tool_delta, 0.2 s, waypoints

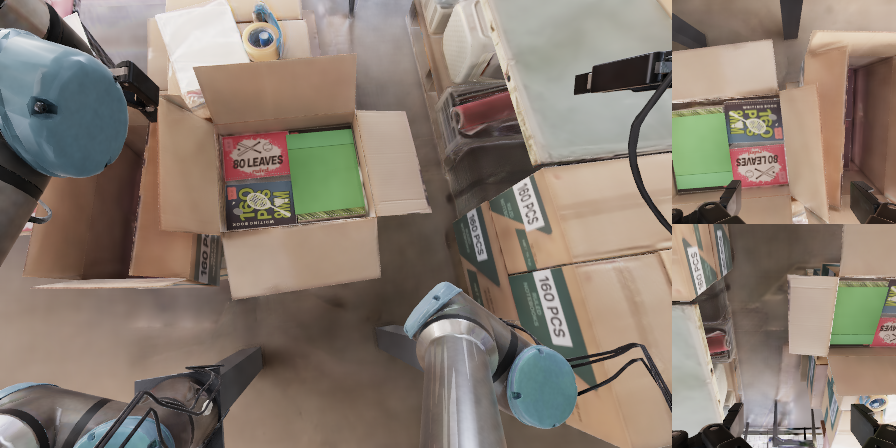R 361 319 271, -9 88 47, -99 -2 -15, 87. L -274 442 272, 3 100 9, -100 3 -4, 88. Camera 1156, 8 96 26, 100 -8 0

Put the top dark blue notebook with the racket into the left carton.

L471454605502530501500
